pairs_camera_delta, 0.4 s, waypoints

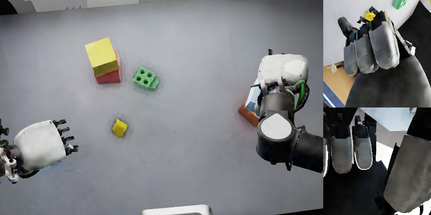R 241 -22 882, -25 17 95, -35 90 -25, 55, tips 38 114 70, 42 33 77, 26 76 4, 40 74 -8, 53 73 -26. L -256 109 926, 19 56 81, 87 -47 12, 62, tips 34 -117 73, 34 -30 77, 20 -73 12, 33 -72 -2, 47 -71 -15. Camera 974, 0 -26 -96

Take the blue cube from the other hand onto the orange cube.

R: position x=+0 y=+0 z=+0 rotation rx=-0.1 ry=+0.2 rz=+0.4 grip=-17 | L: position x=-2 y=+4 z=+1 rotation rx=-0.1 ry=+0.0 rz=+0.3 grip=-4 thumb thumb_x=+0 thumb_y=+0 thumb_z=+0 index index_x=+0 index_y=+0 index_z=+0
